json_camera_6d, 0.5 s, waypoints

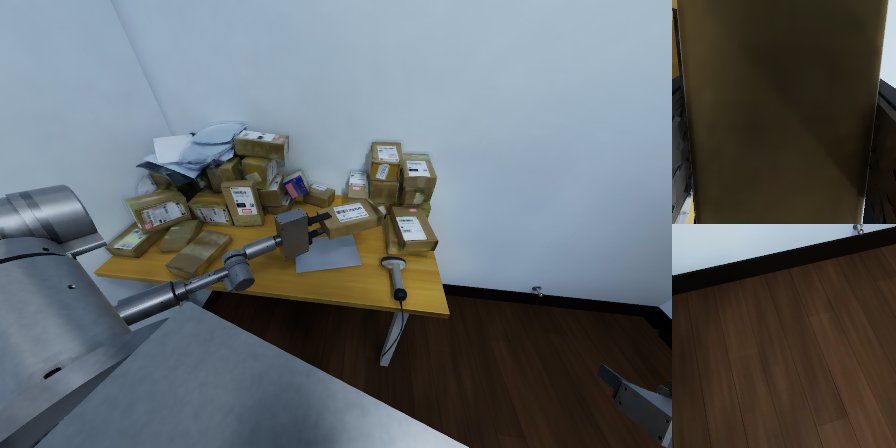R 582 313 446, 34 2 94, 90 27 -33, 78. L -32 -5 748, 83 -33 46, 4 -78 -63, 43. Base. Head 24 40. Camera 645, 0 -76 -65
{"right": {"position": [0.582, 0.313, 0.446], "rotation": [0.260, -0.962, -0.077, 0.905, 0.271, -0.328], "gripper": 0.078}, "left": {"position": [-0.032, -0.005, 0.748], "rotation": [-0.563, -0.537, 0.628, 0.042, -0.778, -0.627], "gripper": 0.043}, "base": [0.000, 0.000, 0.000], "head": [0.420, 0.698]}

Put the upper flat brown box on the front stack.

{"right": {"position": [0.582, 0.313, 0.446], "rotation": [0.260, -0.962, -0.077, 0.905, 0.271, -0.328], "gripper": 0.078}, "left": {"position": [0.151, -0.032, 0.785], "rotation": [-0.403, -0.590, 0.699, 0.037, -0.774, -0.632], "gripper": 0.000}, "base": [0.000, 0.000, 0.000], "head": [0.418, 0.698]}
